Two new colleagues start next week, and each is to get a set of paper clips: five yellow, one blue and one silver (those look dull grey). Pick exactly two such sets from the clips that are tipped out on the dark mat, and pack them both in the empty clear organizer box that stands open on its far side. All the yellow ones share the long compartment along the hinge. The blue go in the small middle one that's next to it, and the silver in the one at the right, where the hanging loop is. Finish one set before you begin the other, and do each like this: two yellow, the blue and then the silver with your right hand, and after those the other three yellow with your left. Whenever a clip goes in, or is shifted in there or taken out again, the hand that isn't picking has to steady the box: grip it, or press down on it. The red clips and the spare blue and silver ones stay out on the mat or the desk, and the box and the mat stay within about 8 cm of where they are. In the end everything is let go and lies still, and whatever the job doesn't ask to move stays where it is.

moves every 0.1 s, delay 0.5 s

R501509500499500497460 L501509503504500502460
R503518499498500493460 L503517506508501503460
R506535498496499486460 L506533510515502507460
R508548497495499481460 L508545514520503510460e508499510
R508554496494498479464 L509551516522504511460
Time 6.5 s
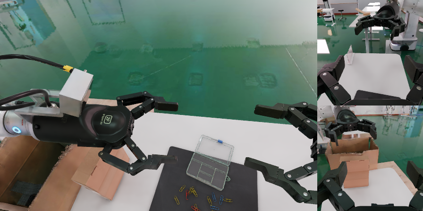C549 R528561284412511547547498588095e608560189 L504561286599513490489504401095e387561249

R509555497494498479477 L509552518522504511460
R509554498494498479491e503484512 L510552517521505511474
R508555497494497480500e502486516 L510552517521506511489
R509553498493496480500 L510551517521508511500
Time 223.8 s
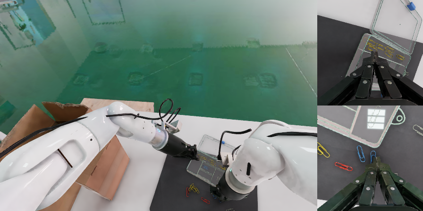C549 R538674281500600500599501484001e570555244 L521671317558581501581442496000e439566272

L496504498
L496504498
L496504498
L496504498
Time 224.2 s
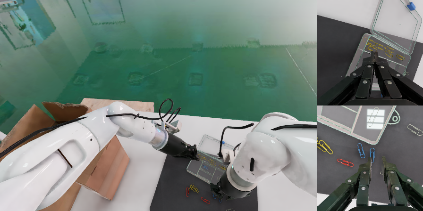C549 R538670281500600500599500484017e571553245 L521671317558581501581442496000e439566272

L496504498
L496504498
L496504498
R499506500 L496504498
R498512500 L496504498
R498516500 L496504498
R500516500 L496504498
R500513500 L496504498
R500509500 L496504498
R500505500500499499492 L496504498
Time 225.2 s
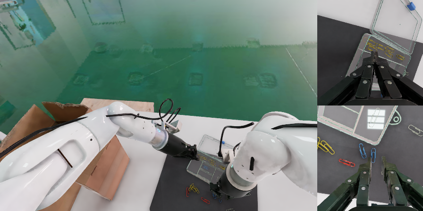C549 R538671281499600500599501484017e571553245 L521671317558581501581442496000e439566272

R501503500500499499492 L496504498
R500502500500499500485 L496504498
R498502500500500500489 L496504498
R499502500500500500494 L496504498
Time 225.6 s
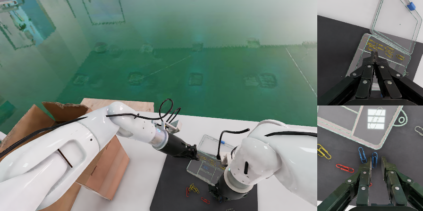C549 R537676281499600500599501484017e569556244 L521671317558581501581442496000e439566272

R499502500500500500494 L496504498
R499502500500500500494 L496504498
R499502500 L496504498
R499502500 L496504498
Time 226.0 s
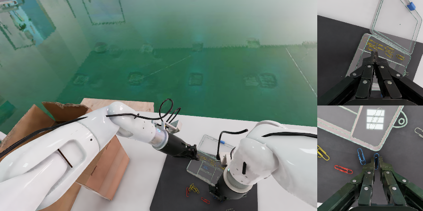C549 R538676282500600500599500485007e568556244 L521671317558581501581442496000e439566272

R499502500 L496504498
R499502500 L496504498
R499502500 L496504498
R499499500 L496504498
R499497500 L496504498
R499491499 L496504498
R501487499 L496504498
R501484500 L496504498
R501483500 L496504498
R501489501 L496504498
R501496500 L496504498
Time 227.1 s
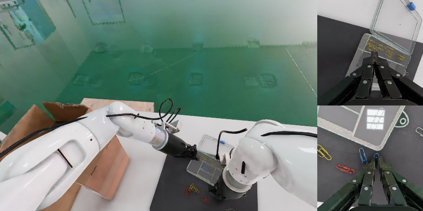C549 R537675282500600500599500485007e568556245 L521671317558581501581442496000e439566272

L496504498
L496504498
L496504498
L496504498
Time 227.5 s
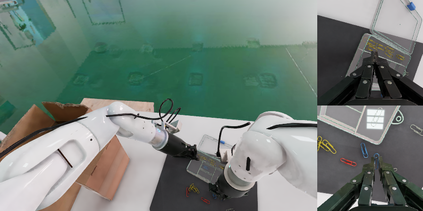C549 R537669282500600500599500485007e570553245 L521671317558581501581442496000e439566272

L496504498
L496504498
R499499505501494501494 L496504498
R498497510502488502494 L496504498
R496497521504479503494 L496504498
R493499527506470504494 L496504498
R492500530508468504494 L496504498
R492500530508468503494 L496504498
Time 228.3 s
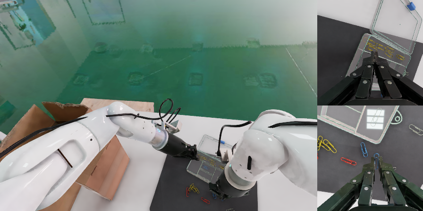C549 R537669281500600500599500487007e570552245 L521671317558581501581442496000e439566272

R492500531508468502494 L496504498
R491500531509468502494 L496504498
R490501529509470501494 L496504498
R492503525509472500494 L496504498
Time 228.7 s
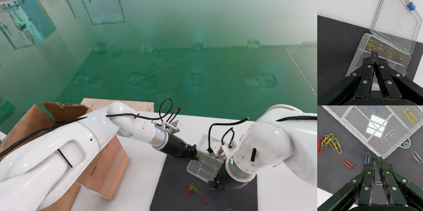C549 R536668289495600506597503523007e571551245 L521671317558581501581442496000e439566272

R492503518507481500494 L496504498
R494502512504489501494 L496504498
R497508506502495501494 L496504498
R498514502 L496504498
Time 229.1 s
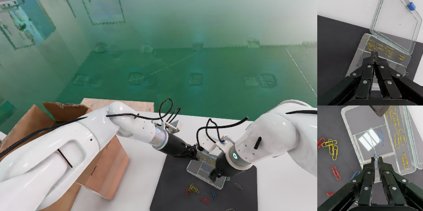C549 R533668301488598514575499567007e571552245 L521671317558581501581442496000e439566272

R497514499 L496504498
R498509500 L496504498
R499504501500499500514 L496504498
R499502501500499499506 L496504498
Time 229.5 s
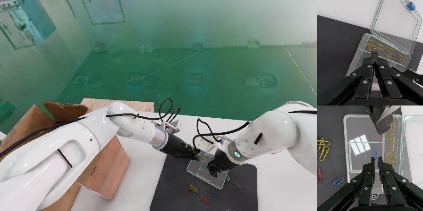C549 R532669307485597518555493583007e570553245 L521671317558581501581442496000e439566272

R498501501 L496504498
L496504498
L496504498
L496504498
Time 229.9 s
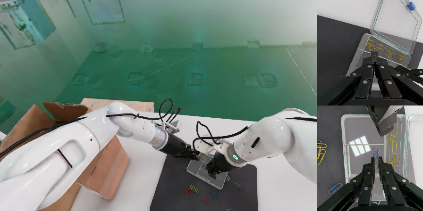C549 R532673307484597519555493583007e569555245 L521671317558581501581442496000e439566272

L496504498
L496504498
L496504498
L496504498
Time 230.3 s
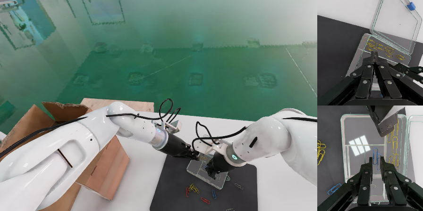C549 R531674308484597518555493583013e568555245 L521671317558581501581442496000e439566272

R500492500 L496504498
R500483500 L496504498
R505482492500496498514 L496504498
R508487483499491496514 L496504498
R515495465497482493500 L496504498
R519497455497475491494 L496504498
R522500448495472490493 L496504498
R522500449495471490494 L496504498
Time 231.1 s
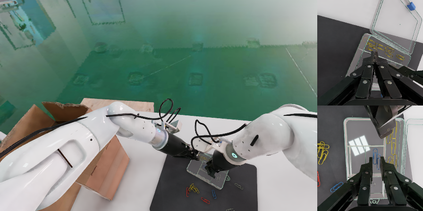C549 R531670307484597519554493584014e570553245 L521671317558581501581442496000e439566272

R520502452495473492500 L496504498
R519505455495475493500 L496504498
R515505469496483495500 L496504498
R509504480497490497500 L496504498
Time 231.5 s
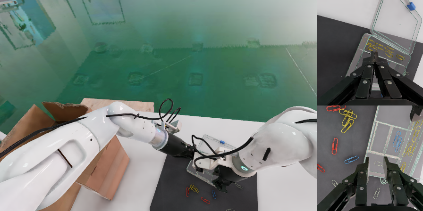C549 R535667293490599511527492596022e576550243 L521671317558581501581442496000e439566272

R505502491499496498500 L496504498
R503500496 L496504498
R502500499 L496504498
R502500499 L496504498
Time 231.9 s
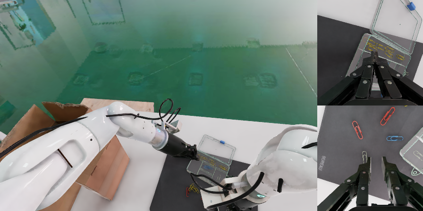C549 R542669274498600502489498599019e580548242 L521671317558581501581442496000e439566272

L496504498
L496504498
L496504498
L496504498
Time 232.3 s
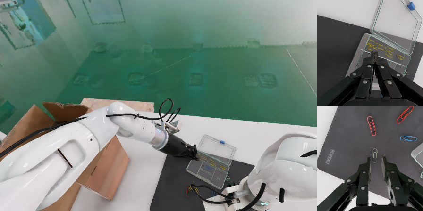C549 R543669271500600501483499599018e580548241 L521671317558581501581442496000e439566272

L496504498
L496504498
L496504498
R500507500 L496504498
R500513500 L496504498
R499516500 L496504498
R498515501 L496504498
R498511501 L496504498
R498508500 L496504498
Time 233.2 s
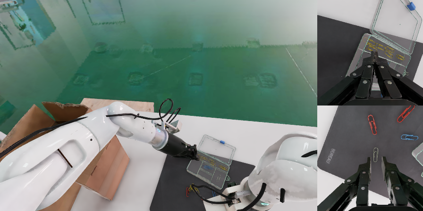C549 R544670270500600501483499599018e580549241 L521671317558581501581442496000e439566272

R497504501500500501491 L496504498
R498502500500500501491 L496504498
R498502499500500500485 L496504498
R499502498499500500490 L496504498
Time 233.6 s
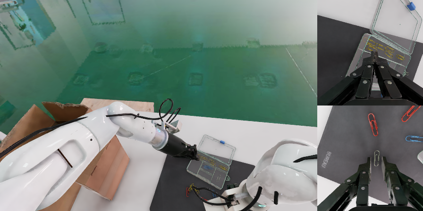C549 R545675270501600500483500599018e579552241 L521671317558581501581442496000e439566272

R499502497499500500494 L496504498
R499502497499500500494e499506498 L496504498
R499502497499500500494 L496504498
R499502497 L496504498
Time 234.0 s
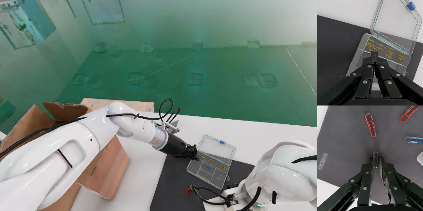C549 R544676271500600501483499599009e579553240 L521671317558581501581442496000e439566272

R499502497 L496504498
R499502497 L496504498
R499502497 L496504498
R499502497 L496504498
